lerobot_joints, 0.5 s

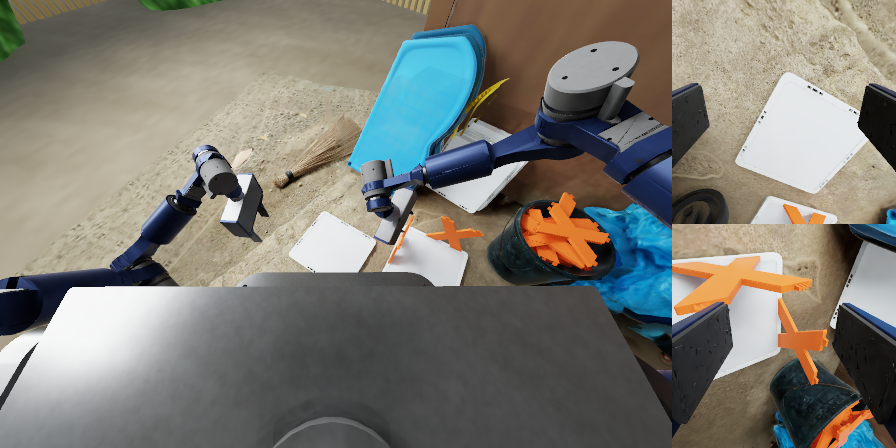R joints -6 103 -34 -71 74 84 34, 465 -225 283, 34 -45 -83, 75 -41 53, 56. L joints -112 -83 136 -107 -25 114 -139, 449 244 275, 0 -5 -100, 100 -8 1, 86. Torso joints 13. Base. Camera 119 -2 906, 47 0 -88, 0 -100 0
{"right_j1.pos": -5.5, "right_j2.pos": 103.5, "right_j3.pos": -34.2, "right_j4.pos": -70.9, "right_j5.pos": 73.5, "right_j6.pos": 84.1, "right_j7.pos": 34.3, "right_grip.pos": 65, "left_j1.pos": -112.3, "left_j2.pos": -83.1, "left_j3.pos": 135.5, "left_j4.pos": -107.4, "left_j5.pos": -24.7, "left_j6.pos": 114.5, "left_j7.pos": -139.0, "left_grip.pos": 100, "t1.pos": 13.0, "forward.pos": 0.0, "left.pos": 0.0, "turn_left.pos": 0.0}

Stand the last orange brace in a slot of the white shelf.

{"right_j1.pos": 13.2, "right_j2.pos": 74.8, "right_j3.pos": -35.7, "right_j4.pos": -105.6, "right_j5.pos": 64.7, "right_j6.pos": 67.5, "right_j7.pos": 38.3, "right_grip.pos": 63, "left_j1.pos": -112.3, "left_j2.pos": -83.0, "left_j3.pos": 135.5, "left_j4.pos": -107.4, "left_j5.pos": -24.7, "left_j6.pos": 114.5, "left_j7.pos": -139.0, "left_grip.pos": 100, "t1.pos": 13.0, "forward.pos": 0.0, "left.pos": 0.0, "turn_left.pos": 0.0}
